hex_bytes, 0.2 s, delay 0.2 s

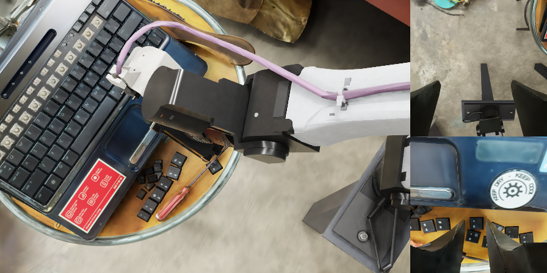R -24 737 176, -47 84 26, 49 1 87, 25. L -265 451 -148, -38 88 28, 58 0 81, 87. Camera 757, 0 98 22, 100 0 0

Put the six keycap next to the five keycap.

7FD8008067FF8017FFB81800800800800800800000
